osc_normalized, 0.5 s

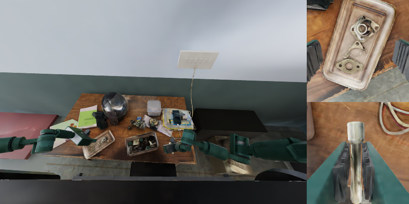R 258 -136 107, 26 7 -96, 20 -98 -1, 13. L 303 461 154, 23 -13 -97, -52 -86 -1, 75. Base. Camera 61 -1 904, 61 0 -79, 0 -100 0

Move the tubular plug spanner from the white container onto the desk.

[-0.087, -0.341, -0.504, -0.014, 0.005, 0.002, 0.82, 0.000, 0.000, 0.000, 0.000, 0.000, 0.000, -0.90, 0.000, 0.000, 0.000]
